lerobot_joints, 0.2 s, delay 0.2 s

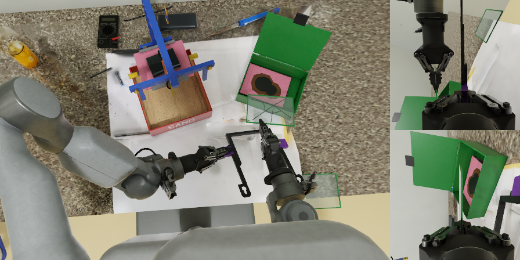R joints 67 -64 -152 132 108 16 8, 367 -211 131, 93 10 -35, -35 -2 -93, 3. L joints 156 71 -56 -113 -8 15 -49, 292 -118 102, 26 -92 -31, -40 19 -90, 11. Camera 129 1 1044, 24 -2 -97, -7 -100 0
{"right_j1.pos": 67.2, "right_j2.pos": -64.2, "right_j3.pos": -152.0, "right_j4.pos": 132.3, "right_j5.pos": 108.1, "right_j6.pos": 15.6, "right_j7.pos": 7.5, "right_grip.pos": 3, "left_j1.pos": 155.8, "left_j2.pos": 70.6, "left_j3.pos": -56.0, "left_j4.pos": -112.9, "left_j5.pos": -7.8, "left_j6.pos": 14.8, "left_j7.pos": -49.2, "left_grip.pos": 12}

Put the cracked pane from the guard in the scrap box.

{"right_j1.pos": 79.4, "right_j2.pos": -67.2, "right_j3.pos": -151.8, "right_j4.pos": 129.1, "right_j5.pos": 110.1, "right_j6.pos": 16.8, "right_j7.pos": 18.3, "right_grip.pos": 0, "left_j1.pos": 155.8, "left_j2.pos": 70.6, "left_j3.pos": -56.0, "left_j4.pos": -112.9, "left_j5.pos": -7.8, "left_j6.pos": 14.8, "left_j7.pos": -49.2, "left_grip.pos": 0}
